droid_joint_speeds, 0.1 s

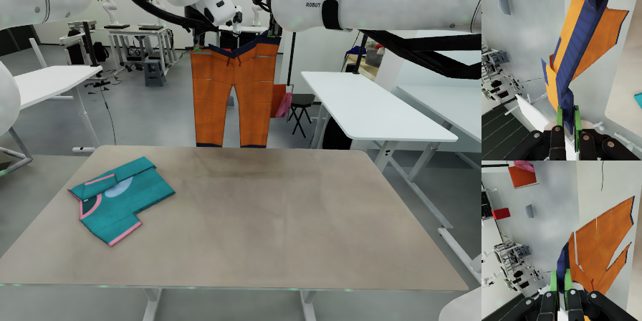R joints -4 16 39 -76 -38 130 136, 720 -96 470, 73 4 -69, -69 4 -73, 12. L joints -36 17 7 -71 32 114 50, 702 135 427, 63 22 -75, -76 -3 -65, 12. Camera -76 6 578, 79 -3 -61, -1 -100 3

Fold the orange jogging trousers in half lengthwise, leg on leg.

[-0.19, -0.37, 0.06, -0.35, 0.52, -0.11, -0.22, 1.00, -0.10, -0.26, -0.06, -0.34, 0.02, -0.16, -0.16, 1.00]
